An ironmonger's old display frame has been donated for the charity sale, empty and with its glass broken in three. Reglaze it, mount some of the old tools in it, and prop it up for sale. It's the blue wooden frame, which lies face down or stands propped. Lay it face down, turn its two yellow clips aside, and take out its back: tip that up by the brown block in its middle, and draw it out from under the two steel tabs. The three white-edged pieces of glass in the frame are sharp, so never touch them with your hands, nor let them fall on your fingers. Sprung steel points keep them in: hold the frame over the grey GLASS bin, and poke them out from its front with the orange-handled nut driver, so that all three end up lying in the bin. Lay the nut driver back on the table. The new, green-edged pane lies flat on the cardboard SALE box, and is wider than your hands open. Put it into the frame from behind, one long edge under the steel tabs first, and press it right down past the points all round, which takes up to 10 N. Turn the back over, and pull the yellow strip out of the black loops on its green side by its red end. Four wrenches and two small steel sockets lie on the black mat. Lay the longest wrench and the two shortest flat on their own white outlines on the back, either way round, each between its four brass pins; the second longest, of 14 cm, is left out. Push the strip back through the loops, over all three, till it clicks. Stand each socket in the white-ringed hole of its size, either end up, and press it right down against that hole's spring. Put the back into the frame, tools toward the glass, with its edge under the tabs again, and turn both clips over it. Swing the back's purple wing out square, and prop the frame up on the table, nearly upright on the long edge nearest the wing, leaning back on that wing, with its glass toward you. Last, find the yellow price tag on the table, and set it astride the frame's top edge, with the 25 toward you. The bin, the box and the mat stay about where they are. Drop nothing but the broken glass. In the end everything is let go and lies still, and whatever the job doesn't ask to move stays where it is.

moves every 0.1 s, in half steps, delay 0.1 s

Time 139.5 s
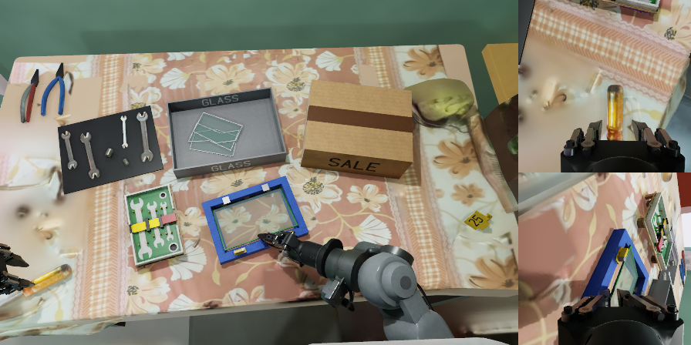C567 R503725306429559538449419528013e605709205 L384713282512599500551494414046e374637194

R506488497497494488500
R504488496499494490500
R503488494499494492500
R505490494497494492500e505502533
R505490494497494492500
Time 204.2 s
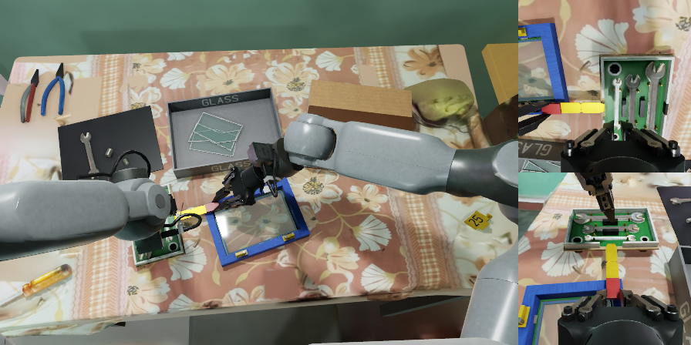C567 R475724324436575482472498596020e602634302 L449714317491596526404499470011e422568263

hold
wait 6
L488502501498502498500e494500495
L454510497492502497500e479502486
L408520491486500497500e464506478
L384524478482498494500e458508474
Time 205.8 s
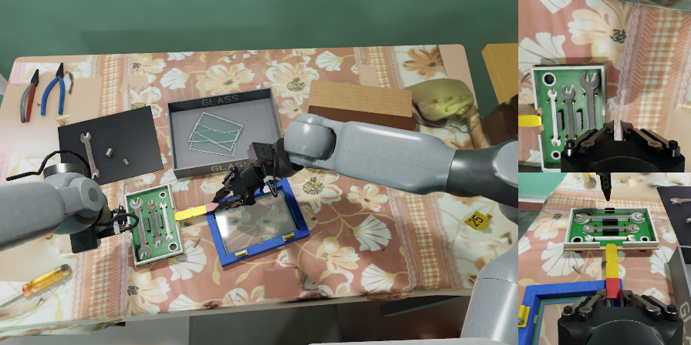C567 R475724324436575482472498596020e602634302 L425720309496599509404499471011e412570257

L498498504
L498498504
L500498504
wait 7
L500510502
L500520502
L502522498e468528503
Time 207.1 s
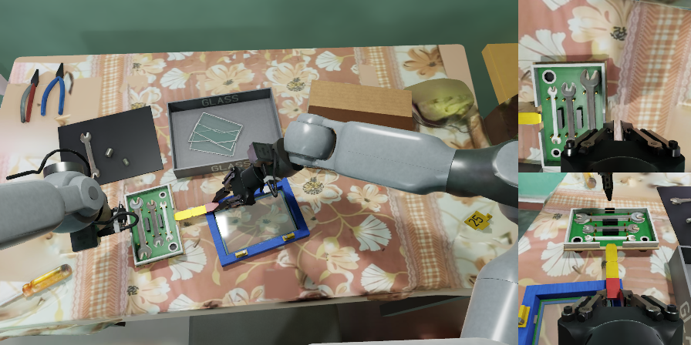C567 R475724324436575482472498596020e602634302 L425721309496599510404499471011e412571258

L502518498e458530496
L504516500
L502516502
L502518500
L502514500e470524495
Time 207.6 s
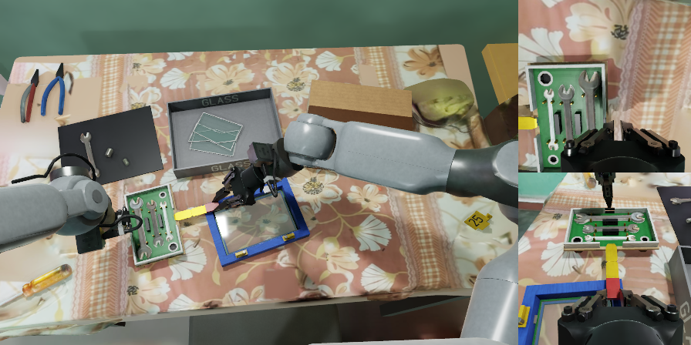C567 R475724324436575482472498596020e602634302 L425725310496599510404499471011e407575259

L500508498e471520491
hold
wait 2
R496500500
R492500497
R488500497
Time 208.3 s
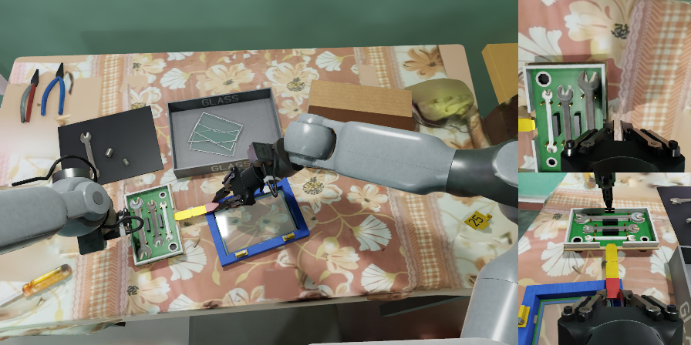C567 R475724324436575483472498596020e602634302 L425726310496599510404499471011e404578258

R488500495
R488500495
R488500495
R486500495
R486500495
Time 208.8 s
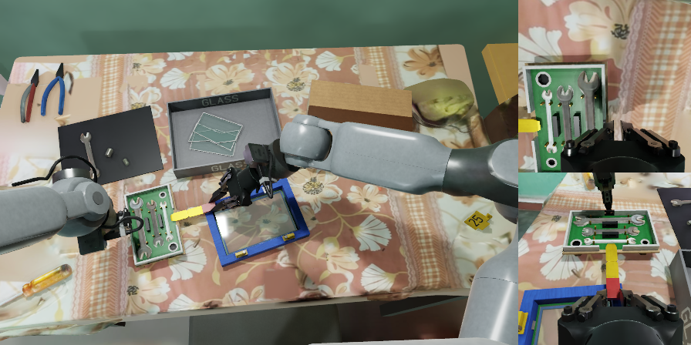C567 R473724324436575483472498596020e600634303 L425726309496599510404499471011e403578258

R486500495
R490500497
R490500497
R488500497
R486500497
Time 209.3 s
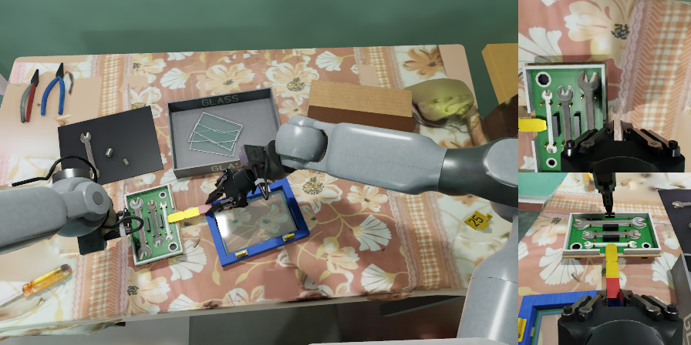C567 R471724323436575483472498596020e599634303 L425726309496599510404499471011e403578258

R486500495
R490500497
R490500497
R488500497
R488500495
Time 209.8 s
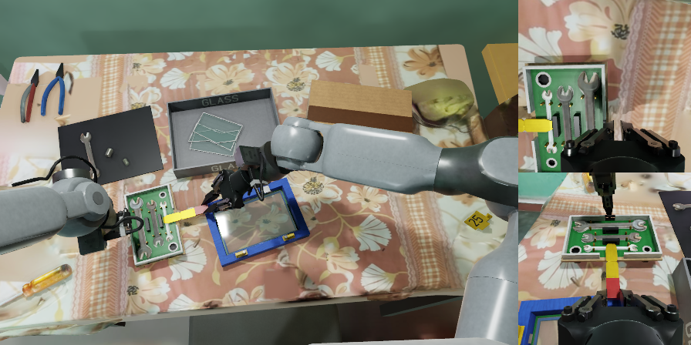C567 R469724323436575483472498596020e598634304 L425726309496599510404499471011e403578258

R488500495
R490500495
R488500495
R488500497
R486500495
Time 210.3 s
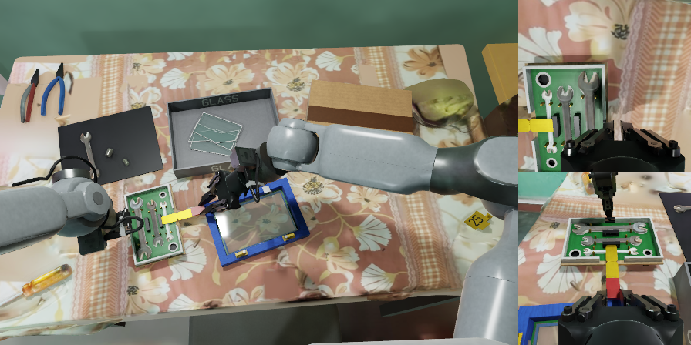C567 R467724322436575483472498596020e596635304 L425726309496599510404499471011e403578258

R486500497
R490500497
R490500497
R488500497
R486500495
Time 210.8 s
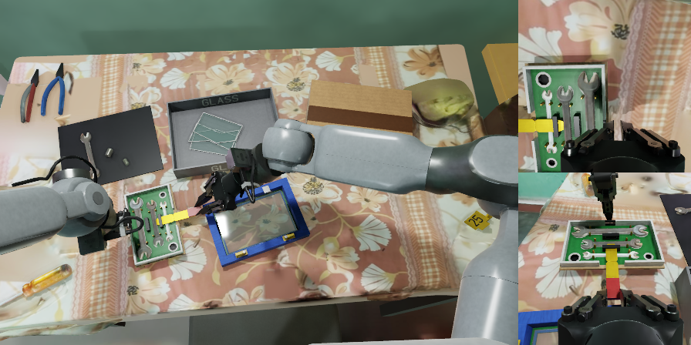C567 R465724321436575483472498596020e595635305 L425726309496599510404499471011e403578258

R488500495
R490500497
R490500497
R488500497
R486500495
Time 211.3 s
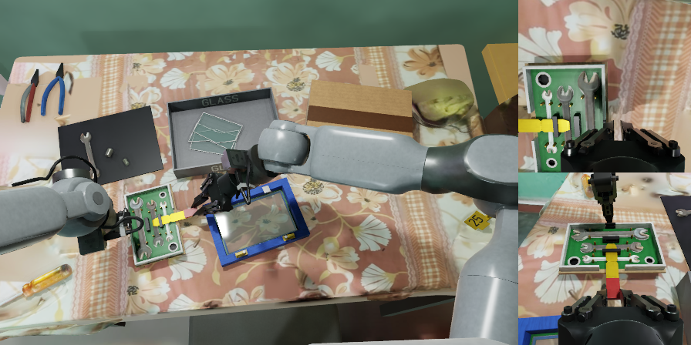C567 R463724321436575483472498596020e593635306 L425726309496599510404499471011e403578258

R486500495
R490500497
R490500497
R490500497
R488500495
